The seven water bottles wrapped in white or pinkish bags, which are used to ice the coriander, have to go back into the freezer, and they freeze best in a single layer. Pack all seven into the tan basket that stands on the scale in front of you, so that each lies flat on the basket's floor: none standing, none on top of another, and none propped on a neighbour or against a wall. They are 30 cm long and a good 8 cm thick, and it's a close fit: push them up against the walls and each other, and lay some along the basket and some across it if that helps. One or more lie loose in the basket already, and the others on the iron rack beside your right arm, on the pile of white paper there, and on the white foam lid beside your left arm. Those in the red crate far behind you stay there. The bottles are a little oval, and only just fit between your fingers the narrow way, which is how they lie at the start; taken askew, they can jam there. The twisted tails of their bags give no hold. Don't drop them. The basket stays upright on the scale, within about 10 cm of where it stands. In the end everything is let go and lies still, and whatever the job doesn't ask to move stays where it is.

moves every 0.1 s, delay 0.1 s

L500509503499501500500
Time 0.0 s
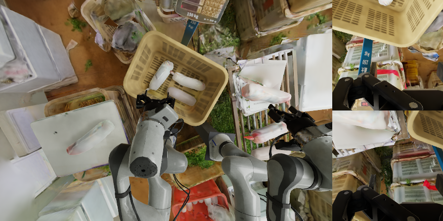C600 R626655227507589545401502512087e594610081 L490652245505587549401499513088e484608095

L500518507497503500500
L500536515495505501500
L500545520494507501500
L499555523493508501500
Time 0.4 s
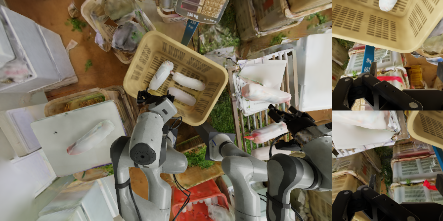C600 R626655227507589545401502512087e594610081 L490665250507590542402499519088e483601104

L498558525492509501500
L498560526492509502500
L499560526492509502500
L499560524493508502500
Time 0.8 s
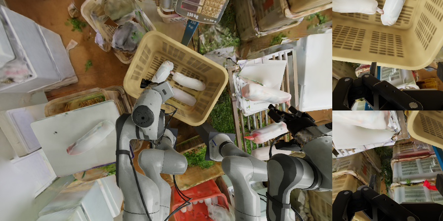C600 R626655227507589545401502512087e594610081 L490691259509595529405499532088e482588130

L499560522493508502500
L500562521493508502500
L500562520493508502500
L499563519495507502500
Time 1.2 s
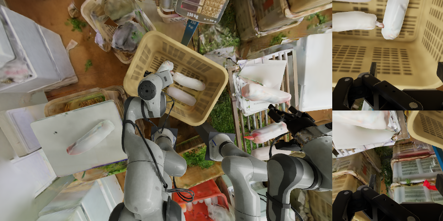C600 R626655227507589545401502512087e594610081 L490717267508598517410500544088e488584163

L499563517495506502500
L500564515495506502500
L501564515495506502500
L500564513496506502500
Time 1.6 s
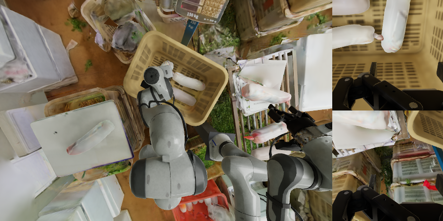C600 R626655227507589545401502512087e594610081 L490744272505599509414500552088e502594194

L498564510496505502500
L499564509497505502500
L501565508497505502500
L500559506498503502500
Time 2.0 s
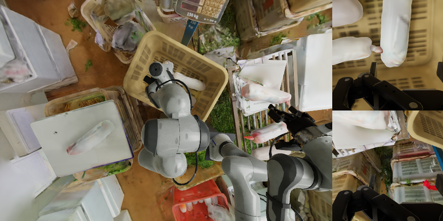C600 R626655227507589545401502512087e594610081 L490772274502600503419500558088e507611215

L500550505498502501500
L501533504499502500500
L500523502
L500510502
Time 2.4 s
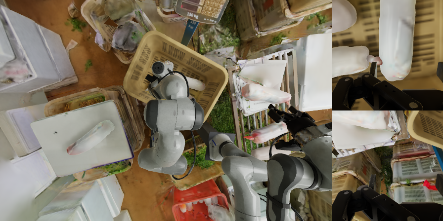C600 R626655227507589545401502512087e594610081 L490788276500600500420500560088e506624225

L500503501
hold
hold
hold
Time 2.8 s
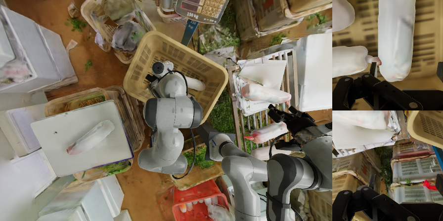C600 R626655227507589545401502512087e594610081 L490789276501600501420500560088e505627226

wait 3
L500509499499501500500
L499519498
L496539497
L494550497
L494560497
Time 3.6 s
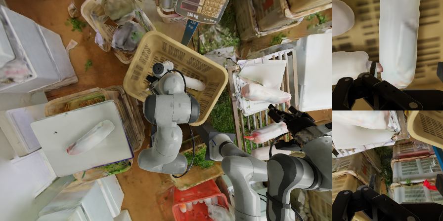C600 R626655227507589545401502512087e594610081 L489802273501600499421501561088e503637230

L495562499
L497556501
L498549502
L500533504
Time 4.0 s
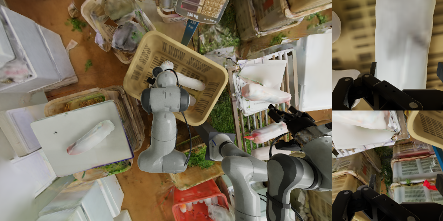C600 R626655227507589545401502512087e594610081 L487825272501600499421501561088e498657236

L501524503
L500517502
L499516502
L499515502
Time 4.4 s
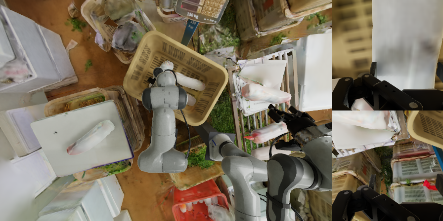C600 R626655227507589545401502512087e594610081 L487833272501600499421501561088e497667236

L499515501
L499508501500500501460
L499503501500500501460
L500500501500500501460
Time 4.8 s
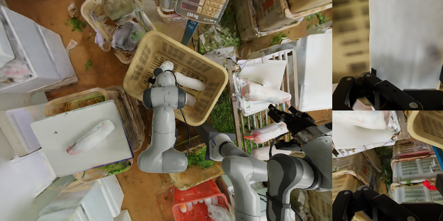C600 R626655227507589545401502512087e594610081 L487837272500600499421501561083e497671236

L500500501501500500460
L499500501501500500460
L499500501500500500460
hold
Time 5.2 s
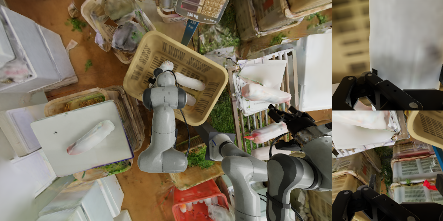C600 R626655227507589545401502512087e594610081 L487837272501600500421501561082e497671236

hold
hold
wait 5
L497491502501499501490
L495483504502499502490
